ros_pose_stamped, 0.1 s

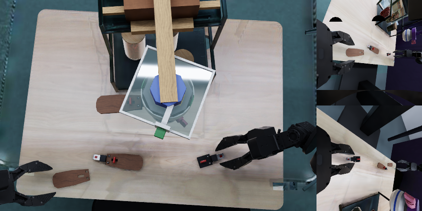R 263 -130 55, -23 62 -75, 94 34 0, 35. L 161 363 58, 18 -69 -70, -97 -24 0, 65. Camera 167 53 1206, 20 1 -98, 6 -100 0
right_pose: {position: {x: 0.2628, y: -0.1304, z: 0.0547}, orientation: {x: -0.537, y: -0.767, z: -0.201, w: 0.288}}
right_gripper: {position: 0.0354}
left_pose: {position: {x: 0.1610, y: 0.3628, z: 0.0576}, orientation: {x: 0.727, y: -0.567, z: 0.307, w: 0.237}}
left_gripper: {position: 0.0645}

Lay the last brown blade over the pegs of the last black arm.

right_pose: {position: {x: 0.2656, y: -0.1332, z: 0.0598}, orientation: {x: -0.537, y: -0.767, z: -0.202, w: 0.288}}
right_gripper: {position: 0.0360}
left_pose: {position: {x: 0.1612, y: 0.3631, z: 0.0575}, orientation: {x: 0.727, y: -0.567, z: 0.307, w: 0.237}}
left_gripper: {position: 0.0644}
